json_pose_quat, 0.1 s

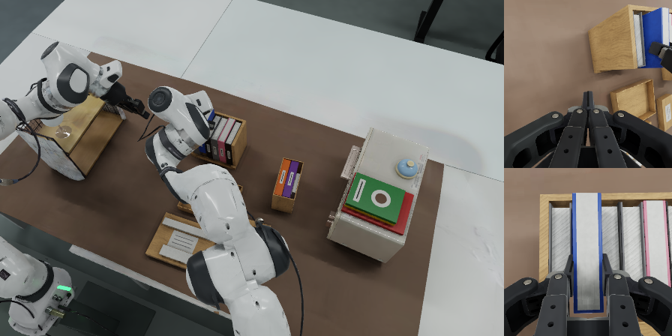R 645 102 175, 48 0 -88, 1 -100 0, 27. L 591 290 201, 21 -50 -84, -14 -87 48, 1. Camera 5 -341 1189, 46 19 -87, 38 -93 0
{"right": {"position": [0.645, 0.102, 0.175], "rotation": [0.001, 0.969, 0.003, 0.246], "gripper": 0.027}, "left": {"position": [0.591, 0.290, 0.201], "rotation": [0.255, 0.958, -0.041, 0.122], "gripper": 0.001}}

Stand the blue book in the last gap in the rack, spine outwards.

{"right": {"position": [0.655, 0.103, 0.169], "rotation": [-0.001, 0.969, 0.002, 0.246], "gripper": 0.000}}
